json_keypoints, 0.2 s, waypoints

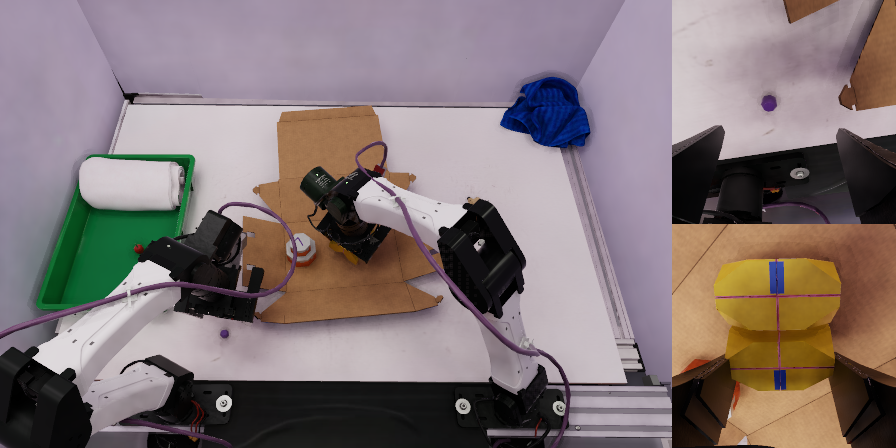R 320 -10 41, 34 -14 -93, -57 -81 -9, 72. L 150 223 75, 23 -9 -97, -18 -98 5, 93. Camera -178 9 943, 52 1 -85, 1 -100 0
{"right": {"points": [278.9, 6.3, 153.0, 345.9, 27.3, 45.5, 293.3, -47.2, 37.2]}, "left": {"points": [122.5, 233.6, 191.3, 140.1, 167.5, 77.8, 160.0, 278.2, 72.3]}}

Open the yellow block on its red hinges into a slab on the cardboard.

{"right": {"points": [269.6, -3.9, 135.7, 318.1, -8.2, 23.1, 288.5, -50.1, 23.6]}, "left": {"points": [117.2, 237.1, 186.4, 137.3, 176.3, 70.3, 154.7, 287.9, 69.8]}}
